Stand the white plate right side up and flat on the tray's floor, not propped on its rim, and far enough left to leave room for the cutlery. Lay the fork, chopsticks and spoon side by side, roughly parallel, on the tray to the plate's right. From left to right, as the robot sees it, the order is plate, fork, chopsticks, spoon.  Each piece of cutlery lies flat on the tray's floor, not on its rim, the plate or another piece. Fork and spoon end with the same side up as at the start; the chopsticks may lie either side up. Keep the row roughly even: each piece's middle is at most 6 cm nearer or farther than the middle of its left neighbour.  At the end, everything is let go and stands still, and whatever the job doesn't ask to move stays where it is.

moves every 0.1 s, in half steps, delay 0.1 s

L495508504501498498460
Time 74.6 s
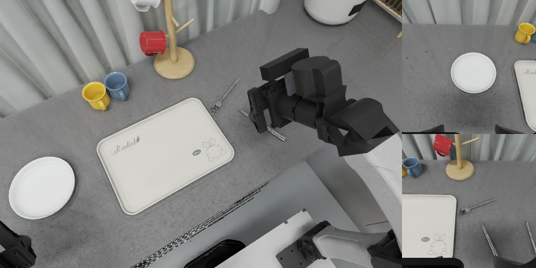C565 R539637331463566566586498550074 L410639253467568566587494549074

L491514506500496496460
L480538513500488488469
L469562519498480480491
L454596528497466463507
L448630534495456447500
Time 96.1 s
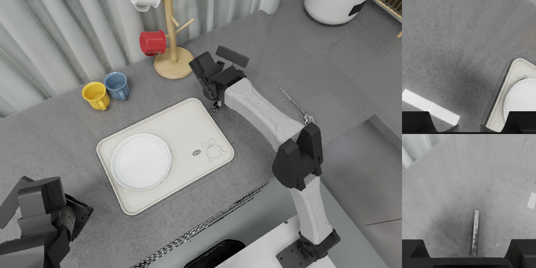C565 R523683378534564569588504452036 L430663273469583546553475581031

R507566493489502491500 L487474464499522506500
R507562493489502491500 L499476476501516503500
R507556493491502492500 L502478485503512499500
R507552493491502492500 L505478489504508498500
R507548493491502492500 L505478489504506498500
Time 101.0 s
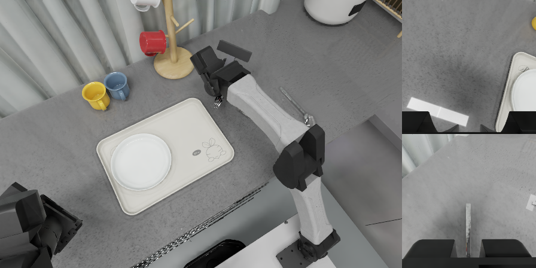C565 R524677377534564569588503453004 L428660267472583549563478574031

R502512497
R502512497
R502512497
R501512498
R501512498
R501510498
R501510498
R501510498
R501510498
R494508491498498499497
R489506484498494499497
R471498463500486500497
R450482445503478502497
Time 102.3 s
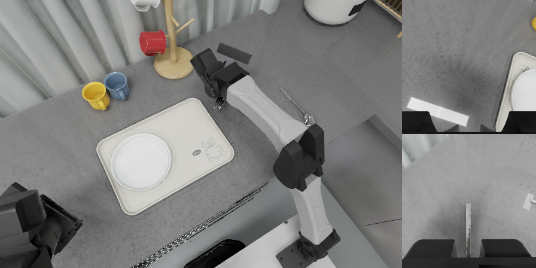C565 R525680376535565567588500453004 L428660267472583549563478574031

R423462416505460503497
R406448401507446504497
R405452391505430503497
R408464390503422499497
R419482392500416493497
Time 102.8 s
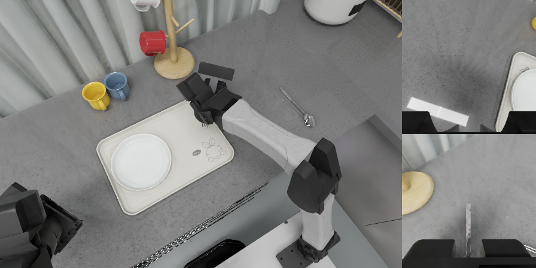C565 R509677359513562577598505480004 L428660267472583549563478574031

R423494397499412490497
R423502400499414490497
R423502400498418492497
R426506407500430493497
R429508413502442497497
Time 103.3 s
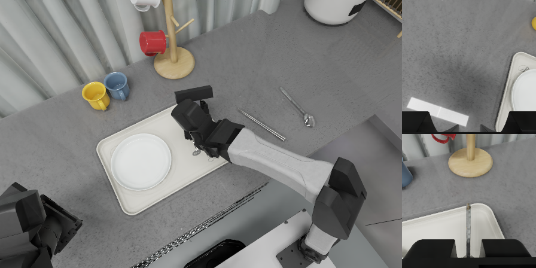C565 R494677340476562574596502529004 L428660267472583549563478574031

R449526435500460496497
R468542456499474494497
R485544479498486496497
R492548490497490493497
R491544492497492493497
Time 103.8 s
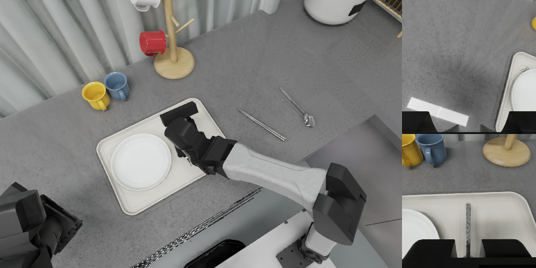C565 R486683331464563568588501547004 L428660267472583549563478574031

R491542492495492492497
R493536493495492492497
R491528492496492495497
R493524493498494496497
R493524493498494496497
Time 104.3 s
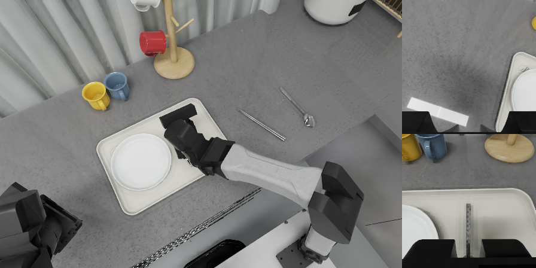C565 R486686331464565567588500547004 L428660267472583549563478574031

R493524493498494496497
R492522495498494496497
R494520494498494496497
R496514495
R496504495
R497500498
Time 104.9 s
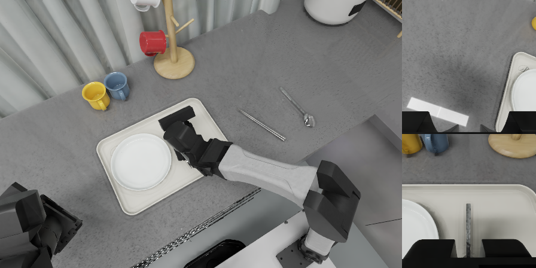C565 R486689330464566566587499549004 L428660267472583549563478574031

hold
hold
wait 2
R501498503500502500520
R501498503500502500520
R499488502502502501517
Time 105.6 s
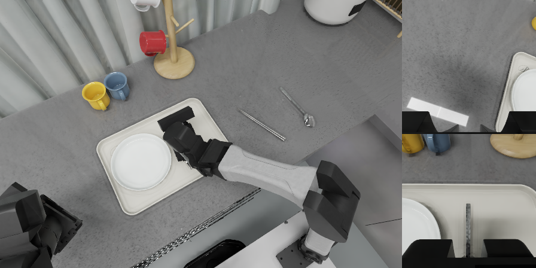C565 R485689330463566565587499550016 L428660267472583549563478574031

R499478502504502505500
R499450502506502506500
R501422503505502508500
R510392506506500509515
R515362514508500514515
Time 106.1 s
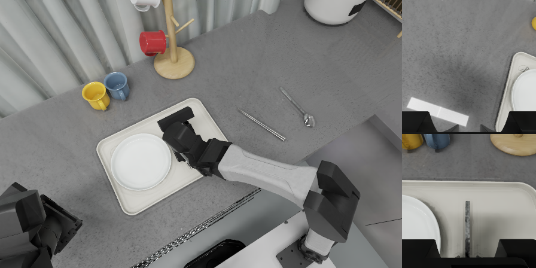C565 R487688329465568564586497550028 L428660267472583549563478574031

R553370529506494513506
R590392540504488509500
R632426550497482498500
R654462540491474487500
R654486529487466480500
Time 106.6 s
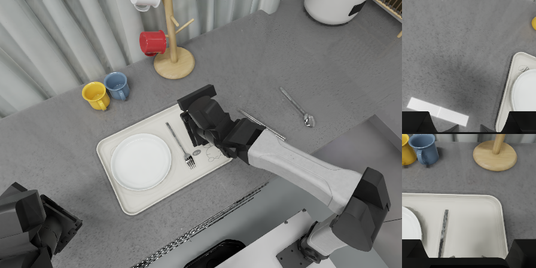C565 R503673336463569562585499553038 L428660267472583549563478574031

R649492523485458479500
R642484523486456482500
R638476528488454485500
R621460536498458492500
R608456546505460496500
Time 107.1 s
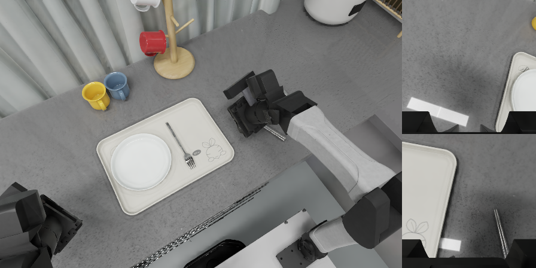C565 R538677341468586541575497566038 L428660267472583549563478574031

R589486539505466496500
R576516533502472497500
R545538519501480498500
R524552508500486500500
R510554499498492499500
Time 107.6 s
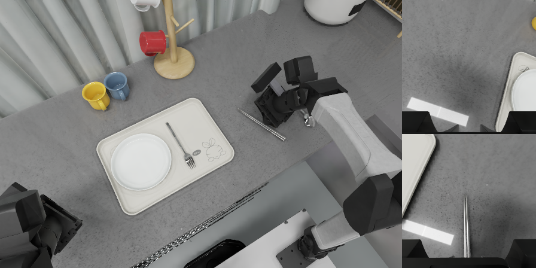C565 R555679348464586536565495576038 L428660267472583549563478574031

R506550494494496499500
R506540494492498497500
R505534496489498498500
R505528496491500499500
R506522499494500499500
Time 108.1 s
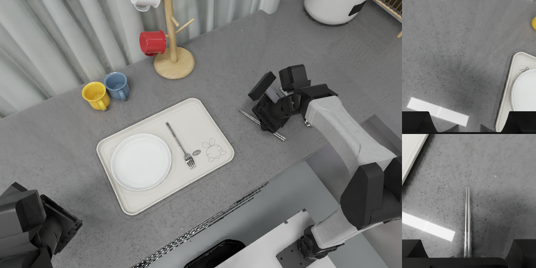C565 R555689348464588531562498579038 L428660267472583549563478574031

R506510499
R506504499
R506504499
R506504499
R506504499
R506504499
R506504499
R506504499
R506504499
R504504498
R504504498
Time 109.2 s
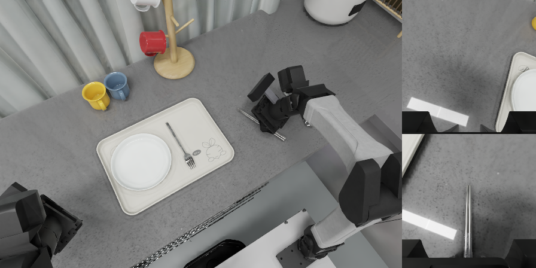C565 R555690347464589529561499579038 L428660267472583549563478574031

R504504498
R504504498
R503506499498502499462
R502506501500502500462
R498500496500500500478
R496494495500500500492
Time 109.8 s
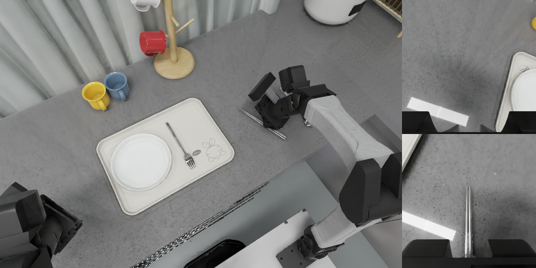C565 R556690348464588530562498579010 L428660267472583549563478574031

R496476495506500501492
R497458498510500504492
R497440498511500502492
R496422500512500503492
R495416504514500504492
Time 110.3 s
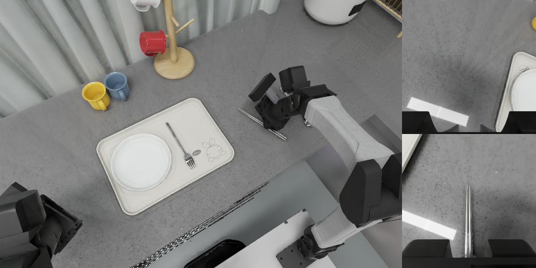C565 R556690347465589529562499579010 L428660267472583549563478574031

R491410518518500504492
R490418520520500506492
R491428518518500504492
R493436515517500503492
R492438516517500503492
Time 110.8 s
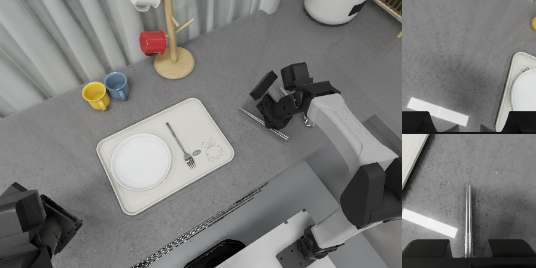C565 R556687346465589528562500579010 L428660267472583549563478574031

R492438516518500504492
R492440516518500504492
R493446512516500505492
R495466508510500504492
R496488502
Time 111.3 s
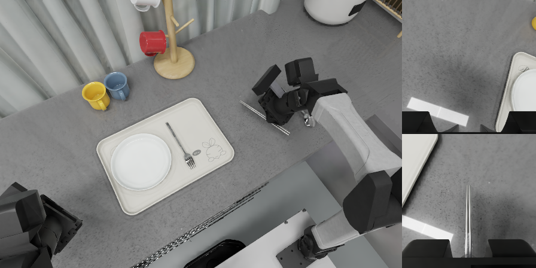C565 R556679348463586535562495578010 L428660267472583549563478574031

R499504497
R499506497
R499506497
R498506499
R498506499
R498506499
R498506499
R498504499
R498504499
R498504499
R489502495
R478502493498504499492
R446496485497506501492
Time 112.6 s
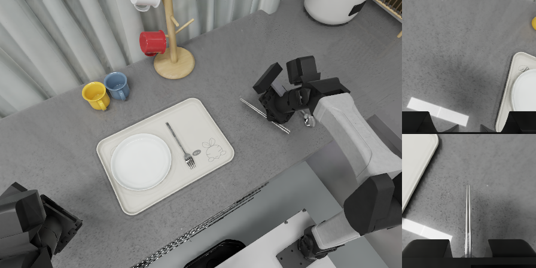C565 R554678348463586535562495578010 L428660267472583549563478574031

R419492478498510499492
R389486473497518501492
R371478473499528502492
R358480474501540503492
R356490473498550503492
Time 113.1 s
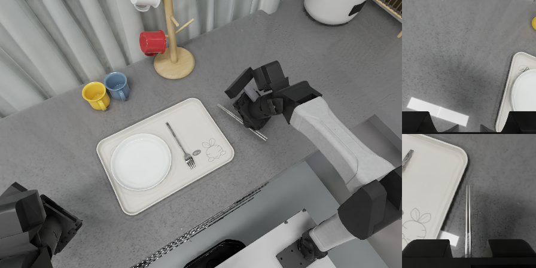C565 R533676340463587534564498577010 L428660267472583549563478574031

R364502476496554502492
R372508481498556503492
R390514483499550502492
R400518482500542500492
R432538492499532497492
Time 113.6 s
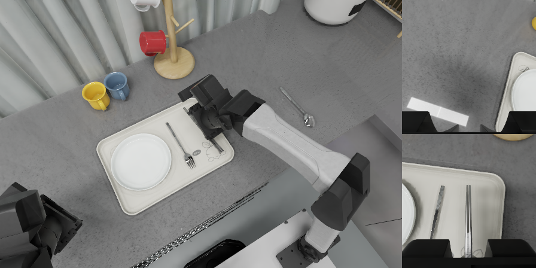C565 R504676333469587539580502560010 L428660267472583549563478574031

R457556501500524496492
R483562508500516493492
R495562511500512493492
R504554505497506489492
R507552500496504488492
